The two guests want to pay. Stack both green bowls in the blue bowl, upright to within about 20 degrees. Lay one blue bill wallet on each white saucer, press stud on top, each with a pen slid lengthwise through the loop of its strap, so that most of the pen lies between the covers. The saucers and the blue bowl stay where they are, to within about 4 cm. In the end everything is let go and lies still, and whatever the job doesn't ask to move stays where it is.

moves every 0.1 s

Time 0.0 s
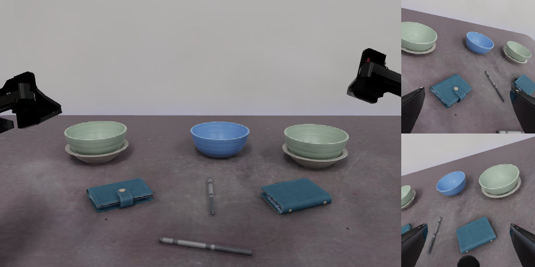C518 R557538392473536589592536513089 L441543388545530584588467465089

L501502506500501502460
L502504512500502503460
L503507525501505507462
L504508533503507510481
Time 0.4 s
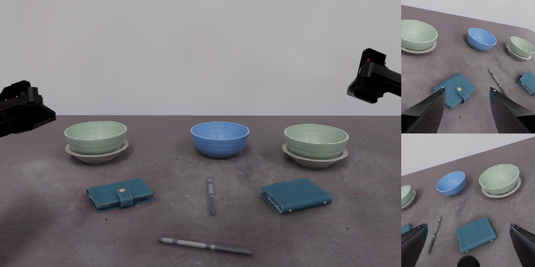C518 R557538392473536589592536513089 L442546394546534582588470463042

L504505528504507509493
L505504529504507509500
L506505533503508509500
L506505536504509510500
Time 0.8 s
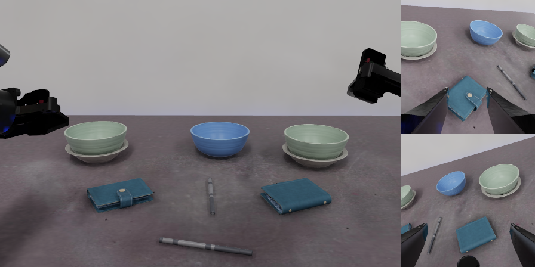C518 R557538392473536589592536513089 L444550405548540578588480456039

L507504536505509510500
L507505537505509511500
L507506537504509511500
L506506537504509511500
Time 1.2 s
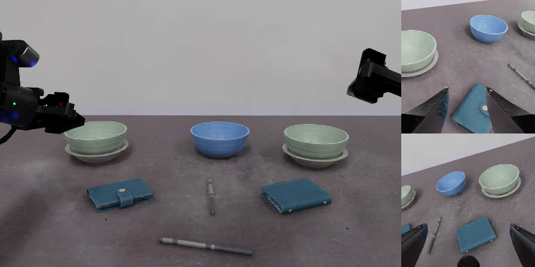C518 R557538392473536589592536513089 L446554419550544574585493447039

L506507537504509511500
L506508536503509510500
L507509536503509510500
L507510536503509510500
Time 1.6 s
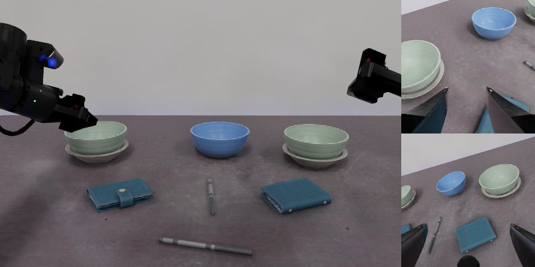C518 R557538392473536589592536513089 L448557433551549570579505439039

L507510535502509510500
L506510535502509510500
L506512535502509511500
L505513533501508511500
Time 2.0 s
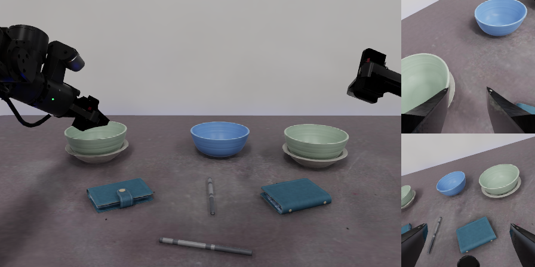C518 R557538392473536589592536513089 L450561447552554567571516432039

L503510520500505507500
L503509516500505505500
L503509517500505505500
L504510518499505505500
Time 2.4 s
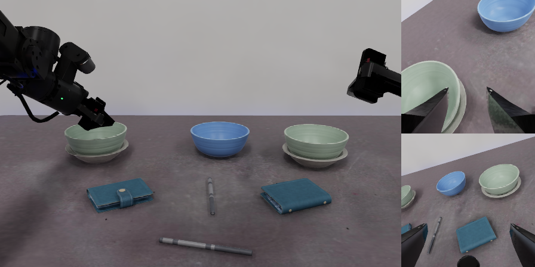C518 R557538392473536589592536513089 L451563454551557564566522428039

L503509514499504505500
L502509511499503504500
L502508509499503503500
L502507508499503502500
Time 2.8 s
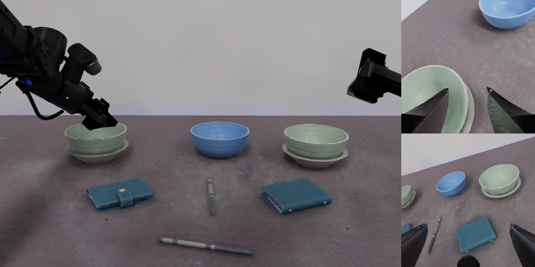C518 R557538392473536589592536513089 L451565458551559563563525426039

L502507507499502502500
L502507507499502502500
L503508507499502502500
L502507505
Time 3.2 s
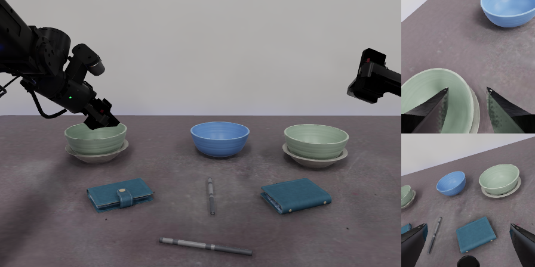C518 R557538392473536589592536513089 L452566461550560562561527425039

L502506502
L501505501
L501504501
L501505500
L501505500
L501505500
L501505500
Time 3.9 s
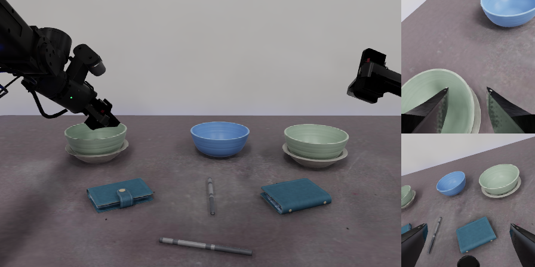C518 R557538392473536589592536513089 L452566461550560562560527425039

L501505500
L501504500
hold
hold
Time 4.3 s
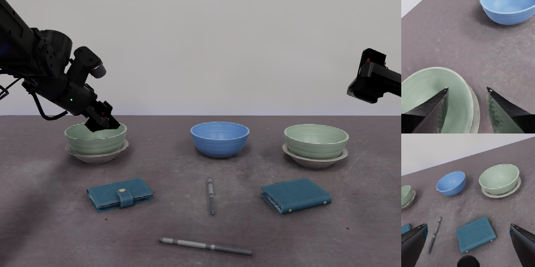C518 R557538392473536589592536513089 L452567461550561562560526425039

hold
L500504501
L500507502499500500500
L499513504497500500500
L498516505497499500500
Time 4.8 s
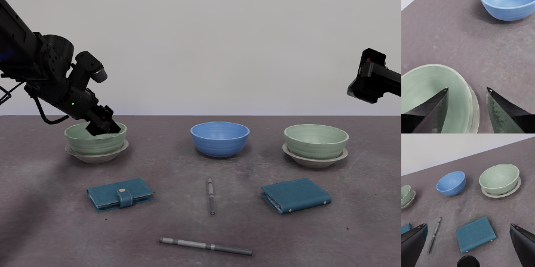C518 R557538392473536589592536513089 L452570462550562560560525424039

L498518503496499500500
L499517502496499500500
L499512502
L499508501
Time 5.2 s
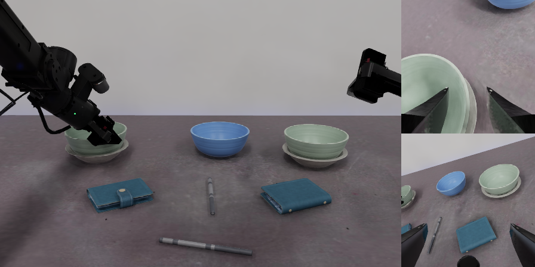C518 R557538392473536589592536513089 L452576463550565557560522423039

L499503501
L499502501
L498502500499500500461
L499502500499500500461
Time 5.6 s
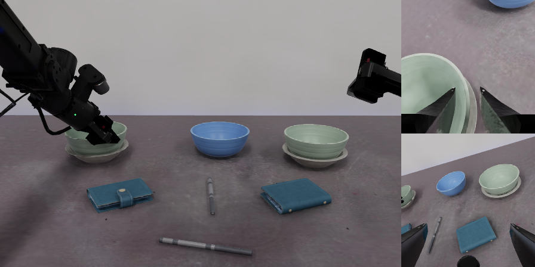C518 R557538392473536589592536513089 L452577463550565557560522423016

L499501500499500500476
L499500500500500500493
L500501499500500500493
L500501499500500500493
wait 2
L500496499
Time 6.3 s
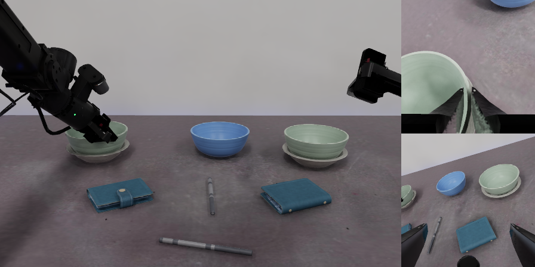C518 R557538392473536589592536513089 L452577463550565557560522423007

L500491500
L503480500
L505469501
L518466502501502500493
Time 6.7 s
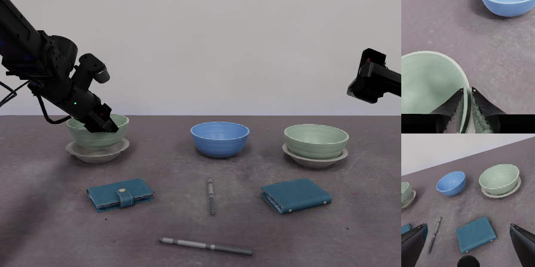C518 R557538392473536589592536513089 L453569463550566557559522423007

L530471502500503500493
L538482501499504500493
L538489501499504500493
L535493502499503500493
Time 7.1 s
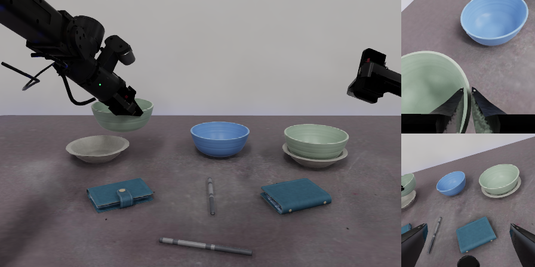C518 R557538392473536589592536513089 L468563463554566553554522419007

L535493503499503500493
L537491503500503500493
L537491503500504500493
L522495502
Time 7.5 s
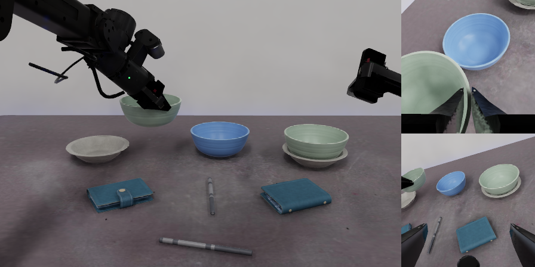C518 R557538392473536589592536513089 L482560463557566549549522415007

L522497502500502500493
L528497504500502500493
L537496503500503500493
L541497501500504500493
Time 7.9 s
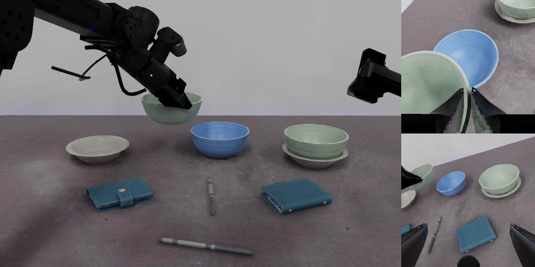C518 R557538392473536589592536513089 L494559463559566547545521413007

L538499502500503500493
L535500504500503500493
L522500503
L518500502499501501493
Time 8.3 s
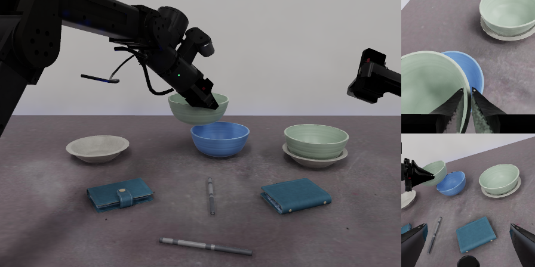C518 R557538392473536589592536513089 L506559463561566543540521411007

L518499503500501501493
L519500503
L518501501500502500493
L513500502
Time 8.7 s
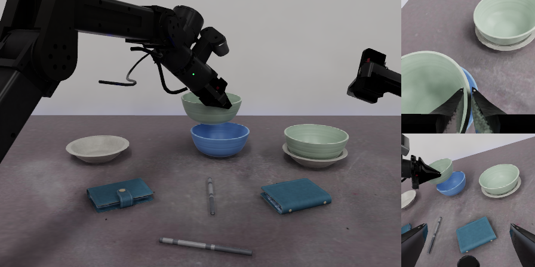C518 R557538392473536589592536513089 L513559464562567542538521410007

L508499502
L508499502
L508500502500500500493
L508500502
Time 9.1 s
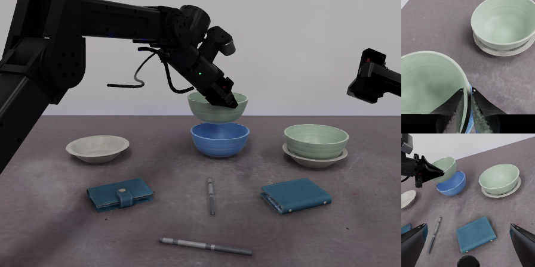C518 R557538392473536589592536513089 L516559464562566541537521410007

L507501501500501500493
L507500501
L504500501
L502499501
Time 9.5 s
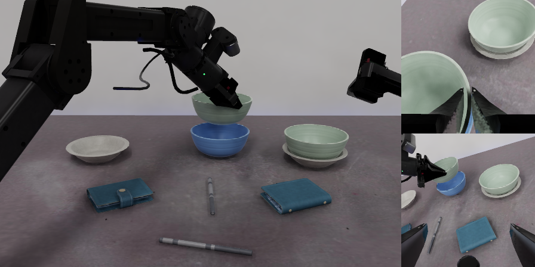C518 R557538392473536589592536513089 L518560464563567540536521409007

L501499502
L500499502
hold
hold
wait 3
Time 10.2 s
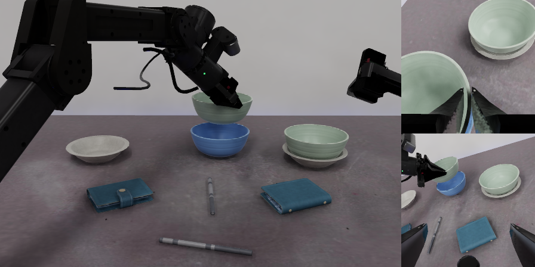C518 R557538392473536589592536513089 L518559464563567541536521409007

R497503499500498499460 L500503501
R494505498499496497460 L500506501
R487510496498491494460 L500513503
R482514495498487491475 L499516504
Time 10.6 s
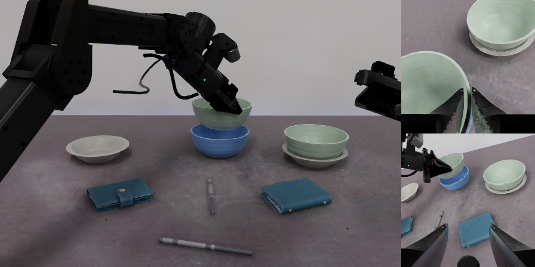C518 R554541391469539587593532519039 L518563464562567540536521409007

R478519493497484488487 L499519505
R477521492497482487500 L499520504
R477521492497482487500 L501514503
R476521492497482487500 L501513502
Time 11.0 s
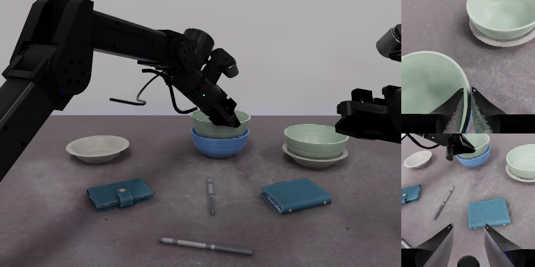C518 R545548388457549576590520538032 L517571465562567541537521409007

R476520492497482487500 L501508501
R478521493498482487500 L500505501
R478521493498483487500 L500502500
R477520493498483487500 L501501500
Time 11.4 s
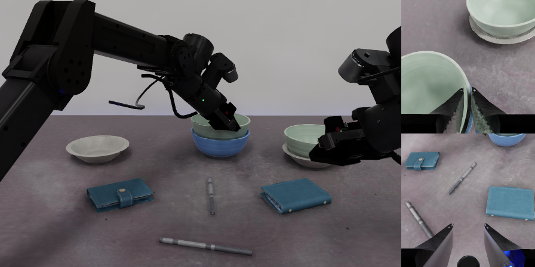C518 R536557385449560562581509558031 L517572465562567541537521410007

R478518494498483487500 L501500500500501500517
R478517494499483488500 L501500500500501500517
R477516494499482488500 L501501499499501500513
R477516495499482488500 L500502498
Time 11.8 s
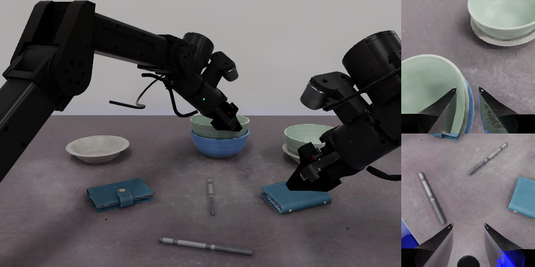C518 R528566382448572546567500575031 L517572466563566541537521410022

R477516495499482489500 L500497498
R477516495499482489500 L500492498
R476516495499482489500 L494485494
R476516495499482489500 L489482489498500500500
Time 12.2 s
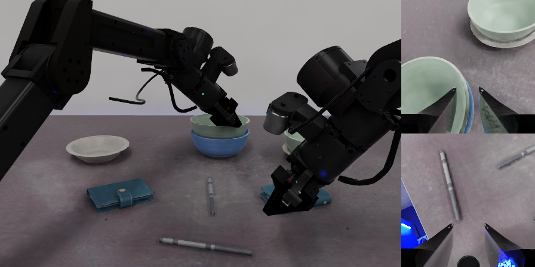C518 R519573379451581531547495588031 L516568465562567541537521409022

R480514496499485490500 L479488482498499500540
R483511497500487492500 L473496478498498500540
R487509497500490493500 L474502479498498499540
R491507497499493495500 L475504480499498499533
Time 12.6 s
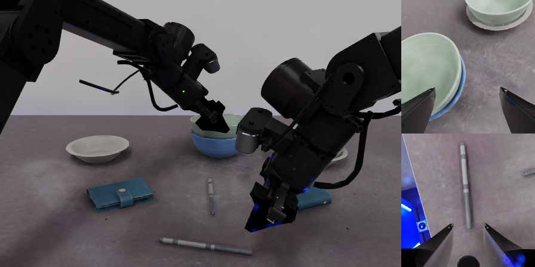C518 R514578378455587522533493594031 L506567457561568540539518410073

R494504498499495497500 L474504478499499499521
R495503498499496498500 L473504477499499499508
R496502498500497498500 L481501485
R498501499 L481502485500499499500
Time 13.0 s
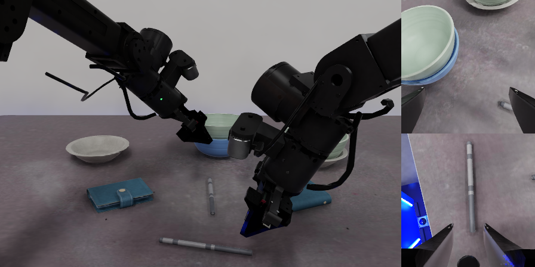C518 R512579377457588520529493595031 L497569450560569541542516411087

L477504480499499499500
L472506476498499499500
L481502484
L481502484500499499500
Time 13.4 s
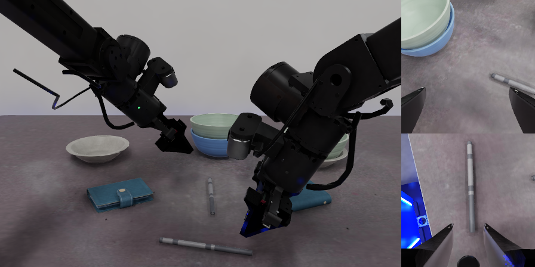C518 R512579377457588520528492596031 L487572442559570541544514411087

L478504479499500499500
L473506475498499499500
L480503484
L481503484500500500500
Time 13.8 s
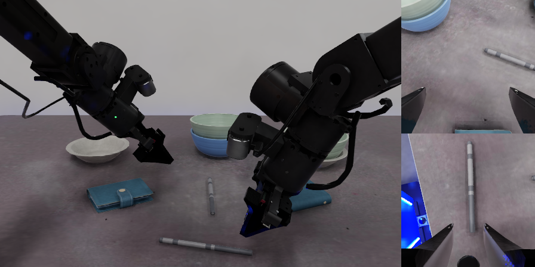C518 R512579377457588520528492596031 L478574435558570540546512412087

L478504479499500500500
L472506475498499500500
L481504483
L484503485
